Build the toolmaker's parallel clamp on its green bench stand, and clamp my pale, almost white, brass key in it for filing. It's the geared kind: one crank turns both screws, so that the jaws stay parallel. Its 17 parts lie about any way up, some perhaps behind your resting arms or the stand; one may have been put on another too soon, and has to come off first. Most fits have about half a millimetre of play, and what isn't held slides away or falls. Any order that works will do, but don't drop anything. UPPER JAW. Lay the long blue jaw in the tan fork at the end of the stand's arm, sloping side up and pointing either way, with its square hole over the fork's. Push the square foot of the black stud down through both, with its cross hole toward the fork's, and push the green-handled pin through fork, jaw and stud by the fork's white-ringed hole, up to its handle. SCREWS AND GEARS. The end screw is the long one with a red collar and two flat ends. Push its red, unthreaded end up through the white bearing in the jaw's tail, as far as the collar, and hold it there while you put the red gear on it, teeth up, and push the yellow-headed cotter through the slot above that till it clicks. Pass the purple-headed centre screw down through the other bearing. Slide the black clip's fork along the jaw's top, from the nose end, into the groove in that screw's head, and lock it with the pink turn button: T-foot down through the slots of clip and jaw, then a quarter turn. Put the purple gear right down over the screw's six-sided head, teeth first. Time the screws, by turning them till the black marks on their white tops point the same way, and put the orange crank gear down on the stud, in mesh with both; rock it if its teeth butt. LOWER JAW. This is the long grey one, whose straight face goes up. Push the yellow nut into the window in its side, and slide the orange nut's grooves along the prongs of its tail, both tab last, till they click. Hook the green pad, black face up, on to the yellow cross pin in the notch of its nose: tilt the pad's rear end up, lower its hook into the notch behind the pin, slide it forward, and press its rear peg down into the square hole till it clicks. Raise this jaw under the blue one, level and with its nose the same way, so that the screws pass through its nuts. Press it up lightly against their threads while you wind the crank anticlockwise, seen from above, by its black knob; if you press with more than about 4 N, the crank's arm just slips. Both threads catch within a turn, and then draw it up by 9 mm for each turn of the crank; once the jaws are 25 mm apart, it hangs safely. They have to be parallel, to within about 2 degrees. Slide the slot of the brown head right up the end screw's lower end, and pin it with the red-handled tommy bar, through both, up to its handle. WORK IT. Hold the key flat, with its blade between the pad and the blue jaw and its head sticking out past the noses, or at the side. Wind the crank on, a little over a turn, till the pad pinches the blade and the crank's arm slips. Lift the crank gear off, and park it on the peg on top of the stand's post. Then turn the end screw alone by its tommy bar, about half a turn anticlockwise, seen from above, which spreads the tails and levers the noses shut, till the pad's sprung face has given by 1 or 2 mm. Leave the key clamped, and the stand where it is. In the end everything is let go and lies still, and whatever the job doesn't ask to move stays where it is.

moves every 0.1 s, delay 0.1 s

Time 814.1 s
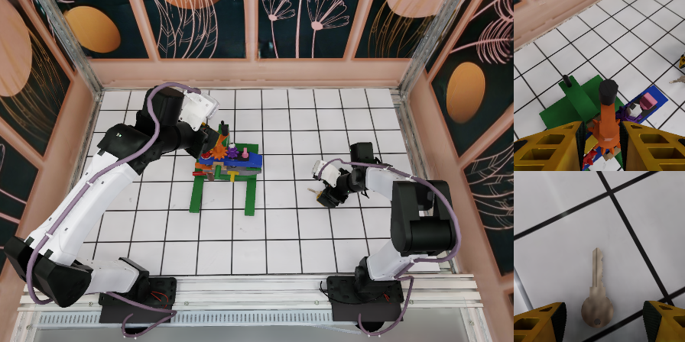C560 R554735365451584525542498591053 L479665372548565559578499437024

R500514493496501498500
R501508497
R501503500
hold
hold
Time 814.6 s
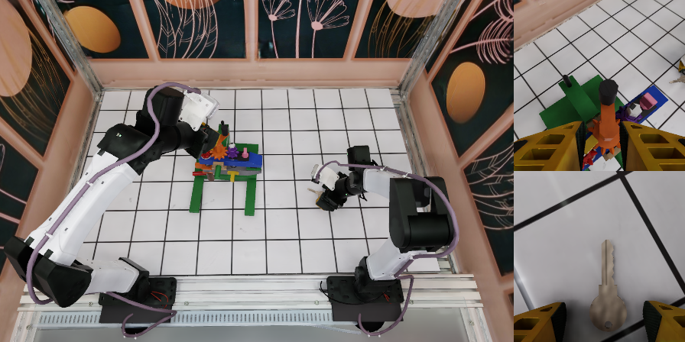C560 R554738364453585523543500590053 L479665372548565559578499437024

R500501500500500500460
R500501500500500500460
R501501500500500499466
R501500499500500500477
R501500498499500500477
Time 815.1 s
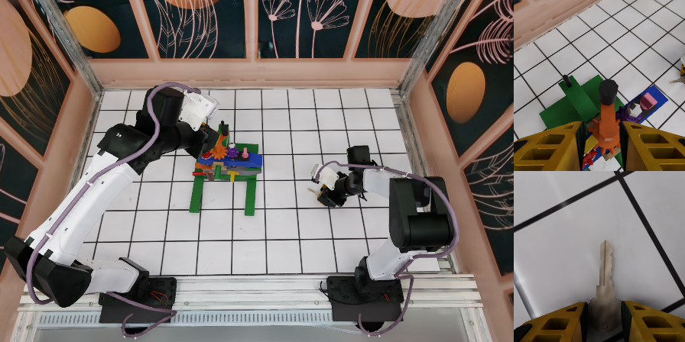C560 R554738364453585523543500590024 L479665372548565559578499437024

R501500498499500500477
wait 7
R500485498
R499470498
R498458499500499500490
R487450503501495501490
R476450502500492502490
R470456497497490503490
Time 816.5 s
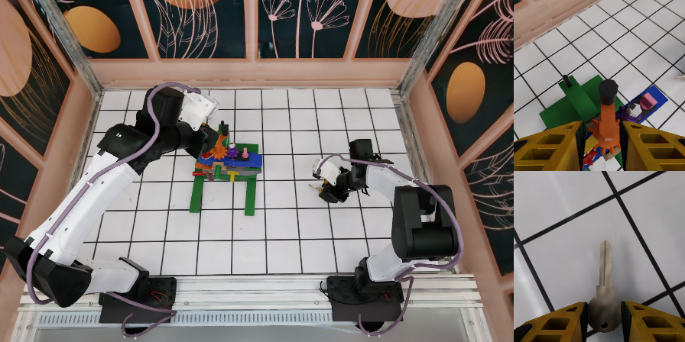C560 R553730364453585522542500591024 L479665372548565559578499437024

R468458493496488503490
R468456492497488503490
R467457493498487503490
R467456493499486503490
R468455494499485503490
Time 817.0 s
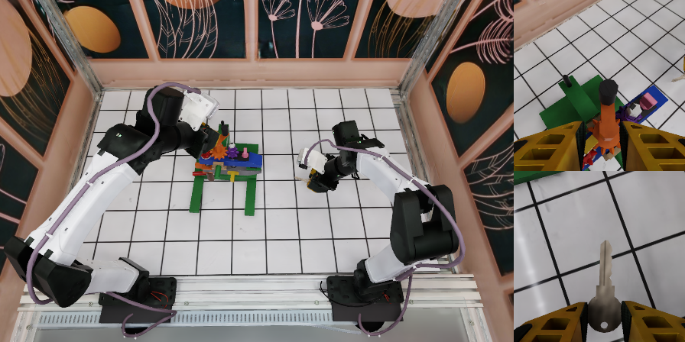C560 R542716365450586513528502596024 L479665372548565559578499437024

R470457494499484502490
R474462495499486502490
R477466495499487502490
R480468496499489502490
R481469497500489502490
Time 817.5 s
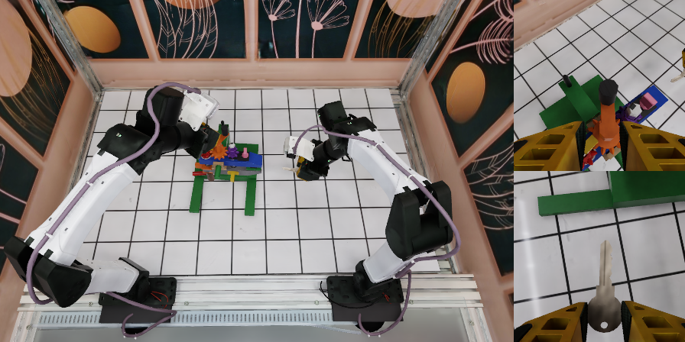C560 R532703366449586507513499599024 L479665372548565559578499437024

R484474496500491502490
R483482496499493502490
R483489496499494502490
R484492498499495502490
R485491499500496502490
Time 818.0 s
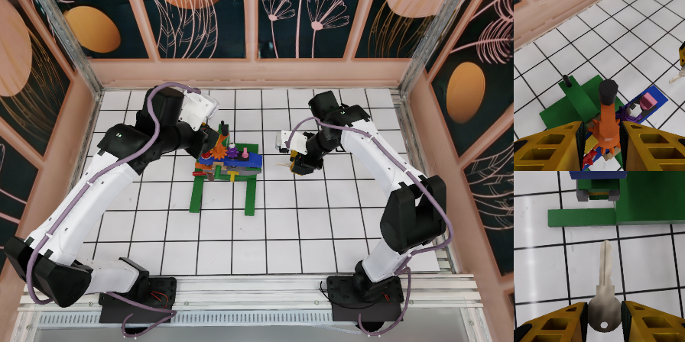C560 R528698367449586504506499600024 L479665372548565559578499437024

R486489501500497503490
R485489502501498503490
R487490501500498503490
R487490501500498502490
R486489503501499503490
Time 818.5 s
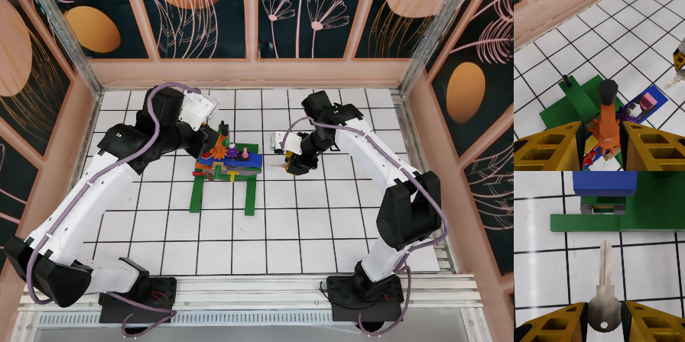C560 R525699367449586502503500600024 L479665372548565559578499437024

R488489502
R491489501
R493489502
R493489503
R493489503
R493489502
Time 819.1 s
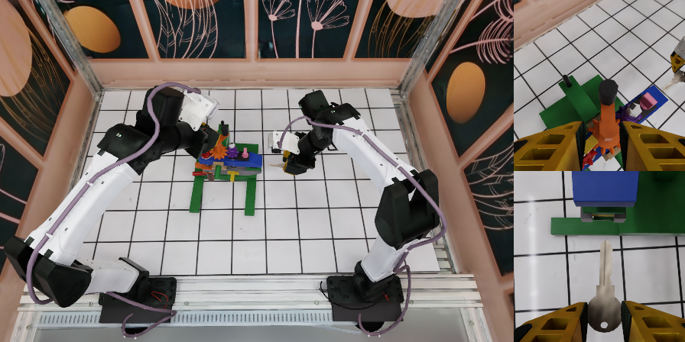C560 R523699367449586501503500600024 L479665372548565559578499437024

R493491501
R495494499
R497497499
R498498499
R499499498
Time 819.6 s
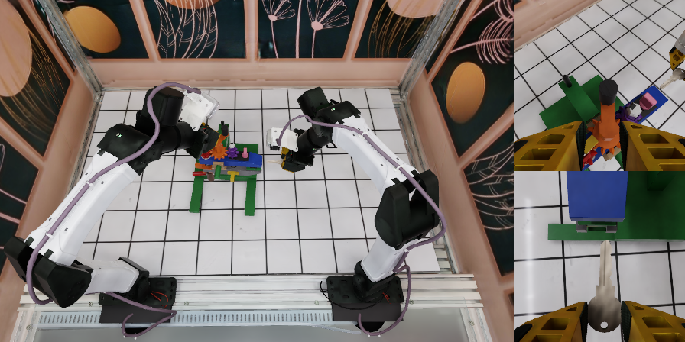C560 R522697368448585503503498600024 L479665372548565559578499437024

R499500498
hold
hold
hold
hold
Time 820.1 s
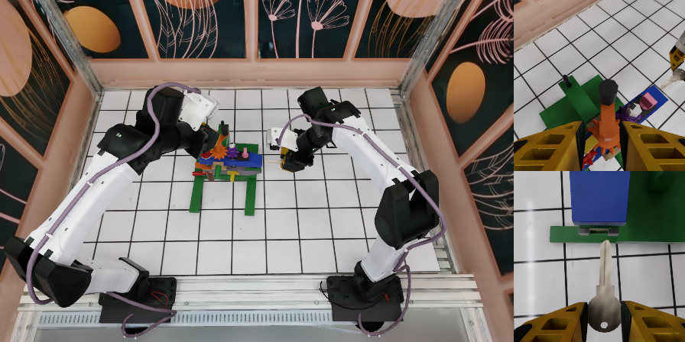C560 R521696368447585502502499600024 L479665372548565559578499437024

hold
R499501499499499500490
R498502499498499501490
R498502499
R498501500499499502490
R496499500
R493499499500498502490
R492499500
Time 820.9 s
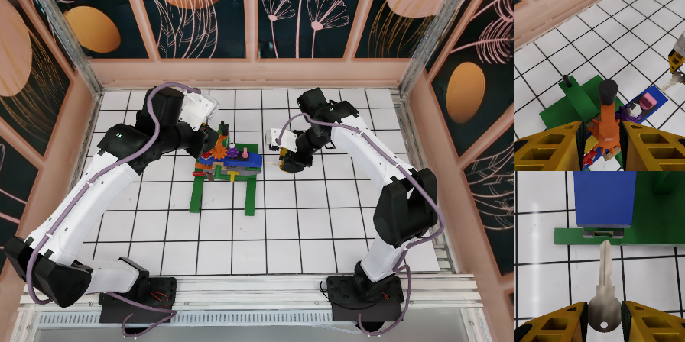C560 R521697367446584500502502600024 L479665372548565559578499437024

R490499500
R491498502
R491498502
R491498503
R490498504
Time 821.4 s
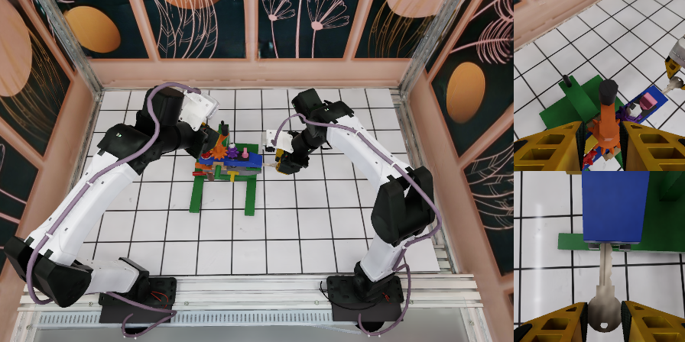C560 R518697366446584498500503600024 L479665372548565559578499437024

R492497505
R495497506
R498498505
R498498505
R498498505
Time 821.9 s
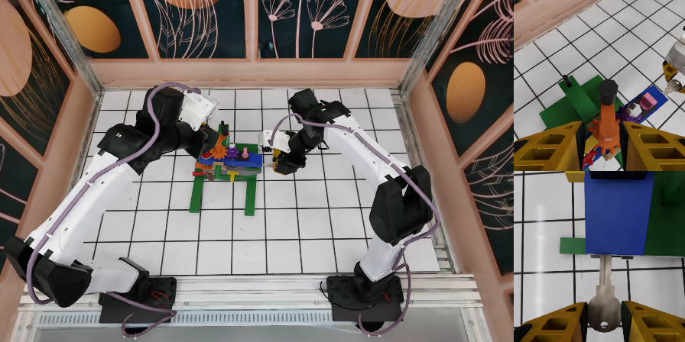C560 R516697366446584497500504600024 L479665372548565559578499437024

R498498505
R499498504
R499499504
R499499504
R499499504
R499499503
R499499503
R500499502
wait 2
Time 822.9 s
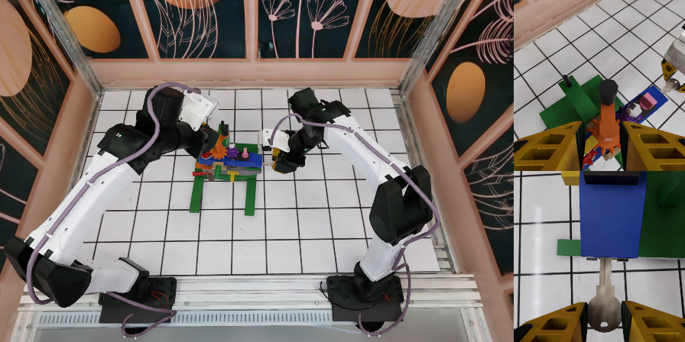C560 R516697367445584498500502600024 L479665372548565559578499437024

hold
R499500500 L505505504500500500511
R497500501 L511510509500500500511
R495500501 L516515514500500500506
R494500501 L518517518
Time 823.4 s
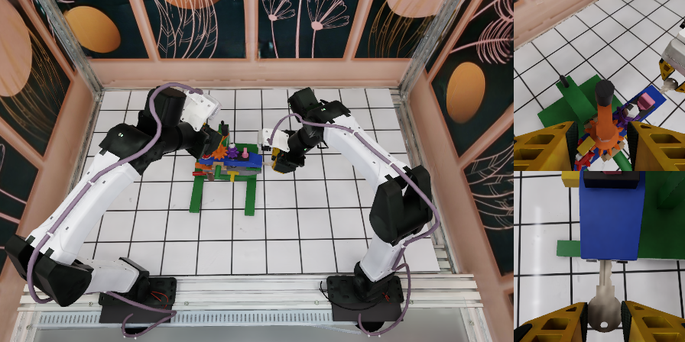C560 R515697367445583499500502600024 L480666372549566558577499436033

R496502501 L513513516
R497503501500502499490 L509511515502497499500
R497502501 L506511514502497499500
R497502501 L504511512501497500500
R498503501 L504514512
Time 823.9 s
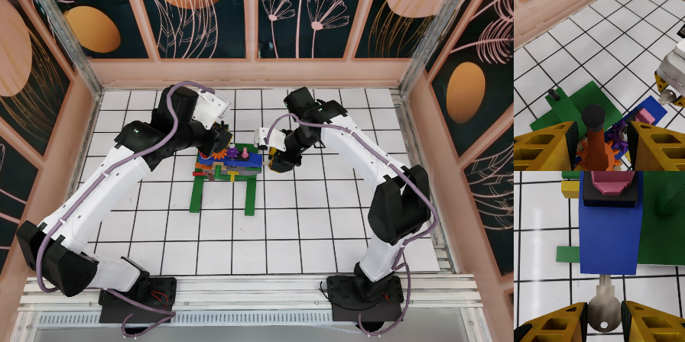C560 R513696367444583499501502600024 L485669376550565557576499435034

R498503501 L504514511
R498503502 L505513511
R496502502 L504513511
R495502502 L503513510500497500500
R495502502 L502512509500497500500
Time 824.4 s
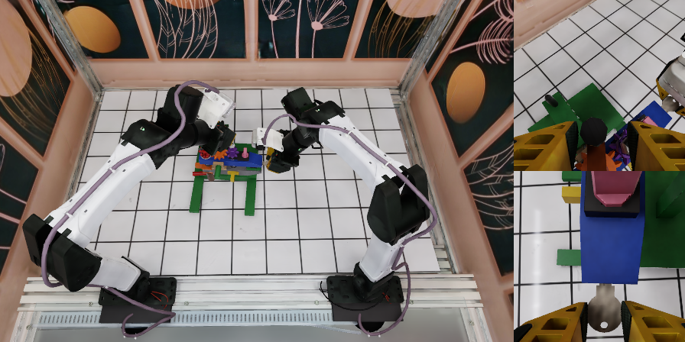C560 R512696367444583499501502600024 L487671378550565557575499434034

R495502502 L501511507500497500500
R497502503 L500510506500497500500
R499502503 L500510506500497500500
R500502503 L500510506
R501502502 L500510505
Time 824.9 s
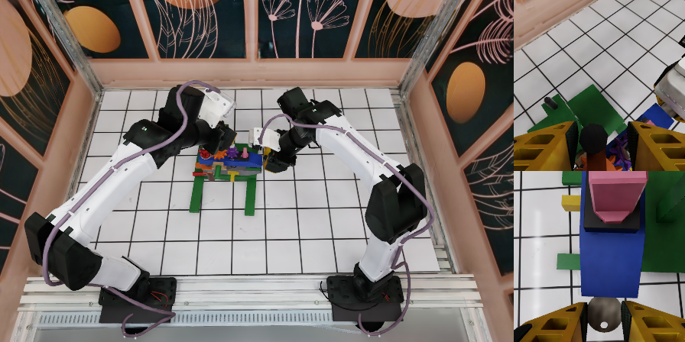C560 R510696367444583499501502600024 L487672378550565557576499435034

R501502502 L500508504
R501502502 L500504503
R501502502 L500501503
R501502501
hold
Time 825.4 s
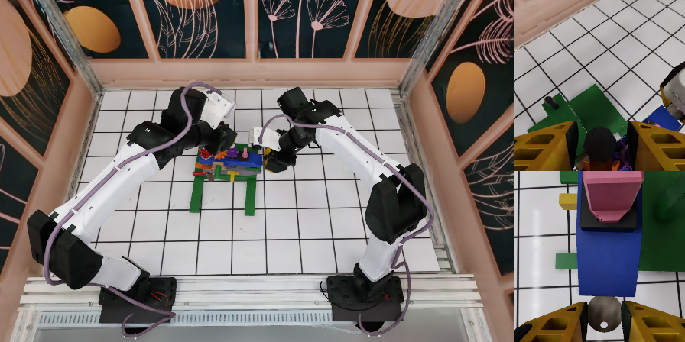C560 R510696367445583499501502600024 L487674380549565559577499436034

hold
hold
hold
L500501499500500500466
L500501499500500500466
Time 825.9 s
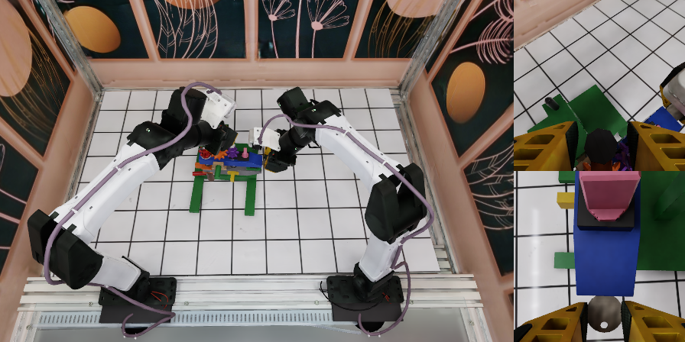C560 R510696367445584500502501600024 L487674380549565559577499437025

L500500499500500500485
L499500499499500500485
L499500499499500500485
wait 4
L493500505
L487499510
L482499510
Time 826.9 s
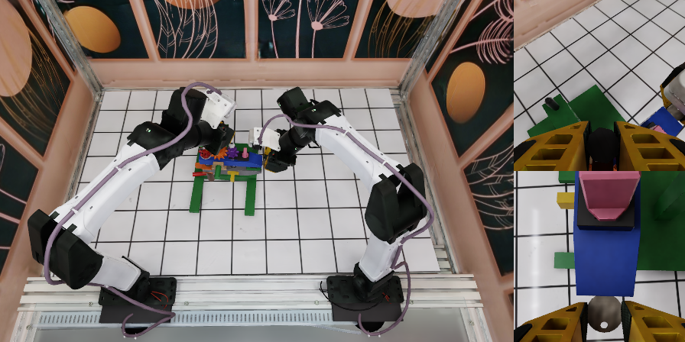C560 R510696367445584500502501600024 L487674380549564559578499437016

L478500508
L477499502
L476499496501502503490
L474500490502501503490
L475499484502501503490
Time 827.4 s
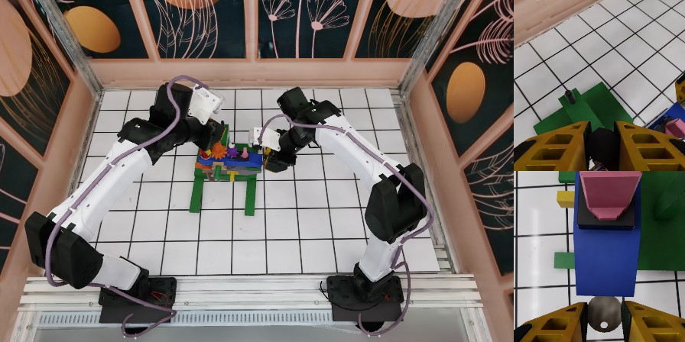C560 R510696367445584500502501600024 L481674382550565558578496438016

L479499479502502503490
L485500475501503503490
L490500472501503503490
L493500469500503502490
L499500469499502502490
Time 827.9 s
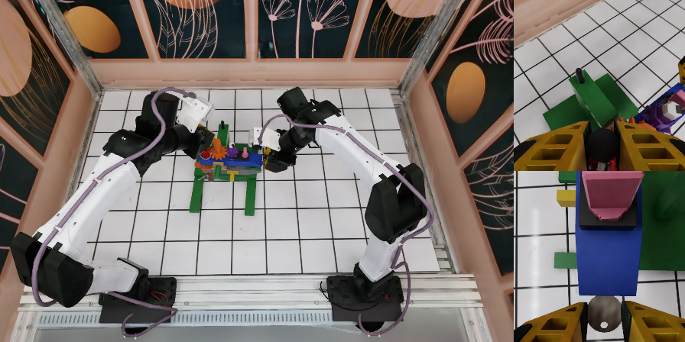C560 R510696367445584500502501600024 L475674377548564560579499438016

L504500470
L509501472
L512501475
L516501480
L518500485
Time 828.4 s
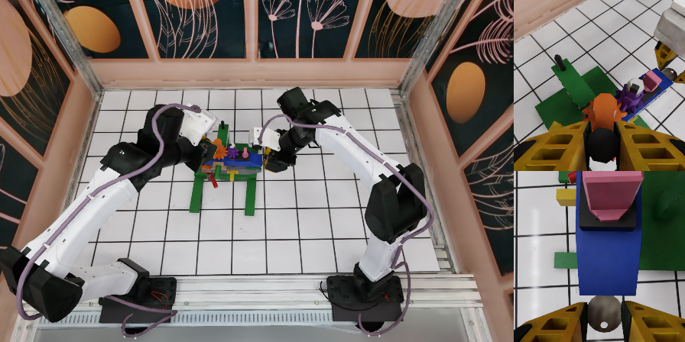C560 R510696367445584500502501600024 L478674368548564559577501436016

R500500500 L517500491
L519500496
L522500500
R500499500 L523499505497501498490
L519499510497500498490
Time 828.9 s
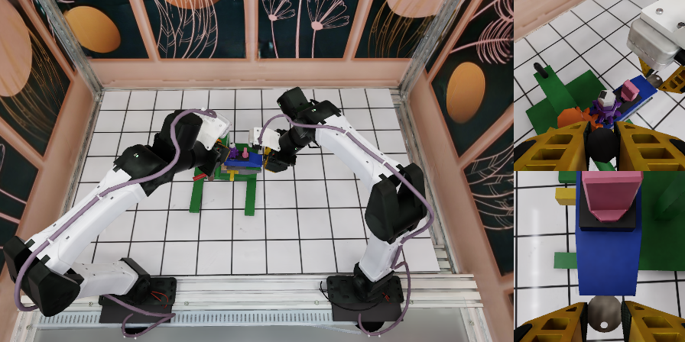C560 R510696368445584500502501600024 L485674367547564561578502437016

L517499515
L513499518
L510499521
L505499523
L503499525
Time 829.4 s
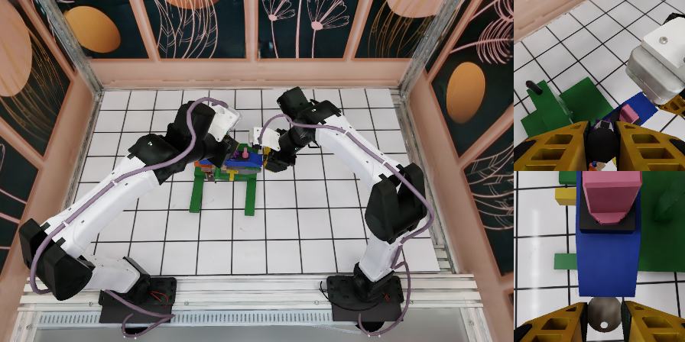C560 R510696368445583500501501600024 L490674372546565560578501438016

L498499525
L493499525
L494499519
L491499517
L488500517
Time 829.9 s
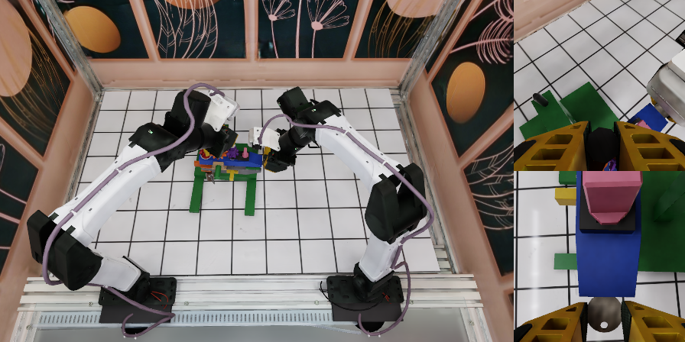C560 R510696368445583500501501600024 L489674377549566557577497437016

L485500518503500501490
L485500517503499502490
L483500516503497503490
L480500516504495503490
L477500515503495503490
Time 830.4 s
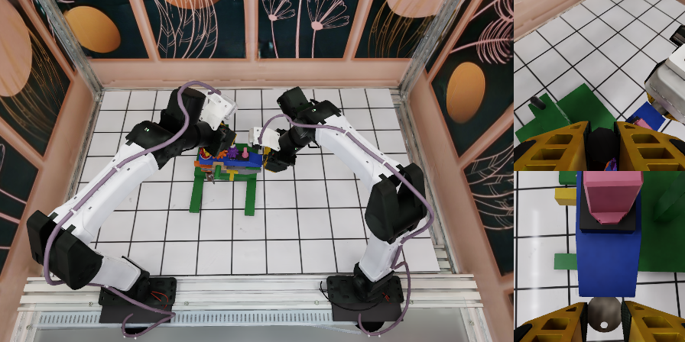C560 R510696368445583500501501600024 L489674377554565554574495433016

L474500515503494503490
L473500515504494504490
L473501514504492504490
L473501514504492505490
L473501514503491505490
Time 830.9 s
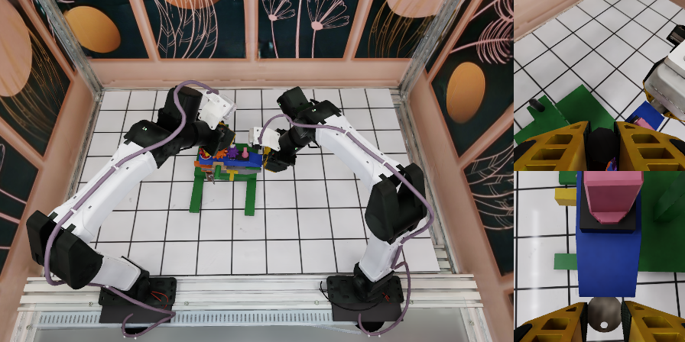C560 R510696368445583500501501600024 L489674378556564552572494431016

L474501513503491505490
L474501513503491505490
L474501513503491505490
L474501513503491505490
L474501513503491505490
R501500500500501499514 L479501511503491505490
R501499500500501499514 L484501509503492505490
R502499501500501499512 L486501508503492505490
R502499501 L489500507503492505490
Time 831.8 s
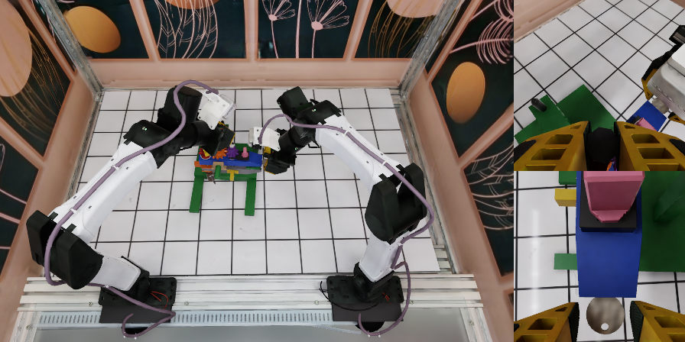C560 R510696368445583500502501600036 L488674378556564553572494431016

R502498501 L492500506503492505490
R502498501 L494500505503493504490
R502498501 L496500505503494504490
R502497501 L497500505503495504490
R502497501 L497500505503496503490
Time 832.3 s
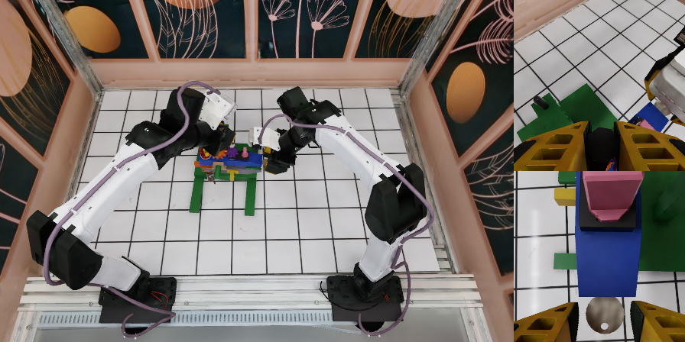C560 R510696368445583500502501600036 L488674378553565555575496434016

R502497501 L496500505503496503490
R501497502 L496500505502497502490
R501497502 L496500505502497502490
R501498501 L496500505502497502490
L496499505502497502490
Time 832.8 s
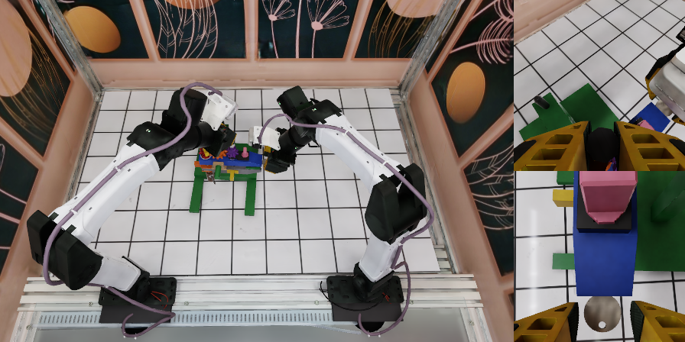C560 R510696368445583501502500600036 L489674378551565556576497435016

L496499505502497502490
L496499505502498502490
L496499505502498502490
L497499502501499501521
L499499499501500500521
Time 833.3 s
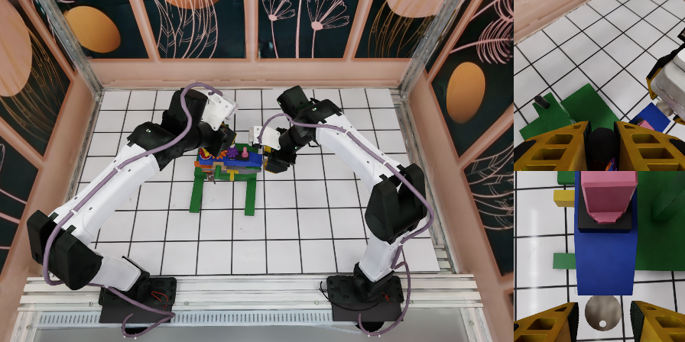C560 R510695368445584501502500600036 L488674378551565556576497435017

L500498498500501500517
L502498497
L503498496
L503498496
L503498496
L503498496
L502498497
L502498497
L503498496
L503498496
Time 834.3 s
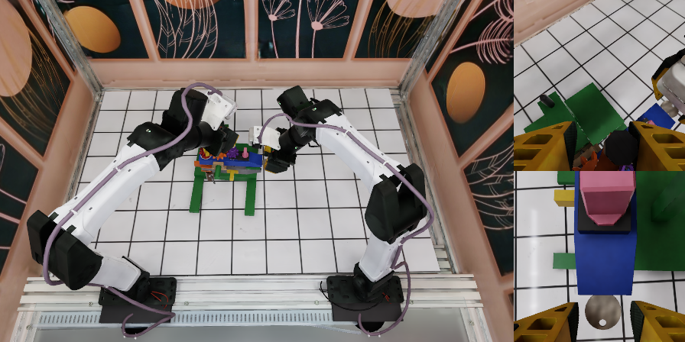C560 R510695368445584501502500600036 L488674379549565558577498436035

L502498497
L500499498
L500498499
hold
L500498500
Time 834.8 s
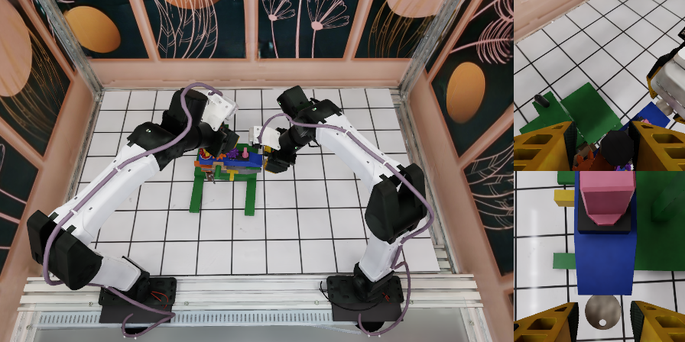C560 R510695368445584501502500600036 L488674378551565556576497435035

L500498500
L500497500
L500497500
L499497501
L499498501
L500498501
L500498500
L500498500
L500498500
L500498500
L500498501
R511483498499502502500 L489486490
R523466496499504502500 L478475480
R524464490499511505500 L467477473500504501500
R519466482499516508500 L460482472499509503500
R513471475498520510500 L465502476496515507500
